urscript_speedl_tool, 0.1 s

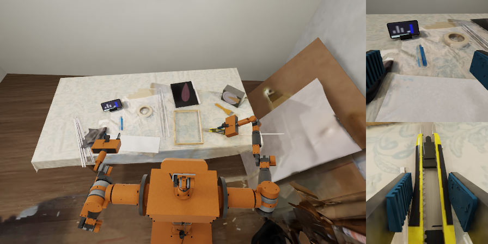R 306 1323 778, -69 72 9, 13 0 99, 34. L -475 1163 639, 1 39 92, 100 -2 0, 88. Camera 1348, 1 84 54, 100 -1 0

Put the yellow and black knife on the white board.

speedl(in_tool([0.053, -0.005, -0.053, 0.00, 0.00, 0.00]), a=5) # right
rq_move(255) # right
speedl(in_tool([0.000, 0.000, 0.000, 0.00, 0.00, 0.00]), a=5) # left
rq_move(0) # left
